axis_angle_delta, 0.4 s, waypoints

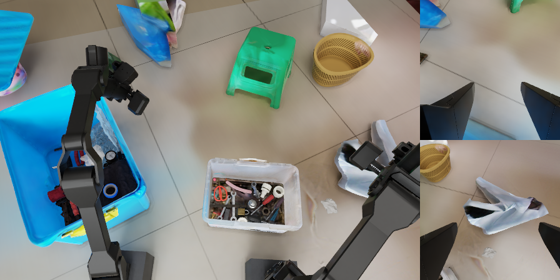R 261 -470 439, 55 -52 -65, -69 -73 0, 86. L 535 243 319, 48 -31 -82, -59 -81 -4, 51. Camera -29 -34 1071, 48 2 -88, 6 -100 1

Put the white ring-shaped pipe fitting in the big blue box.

right position: 0.0 0.0 0.0; rotation: 0.06 -0.60 -0.80 0.1
left position: 0.1 -15.8 -3.7; rotation: 0.35 -0.23 -0.91 13.0
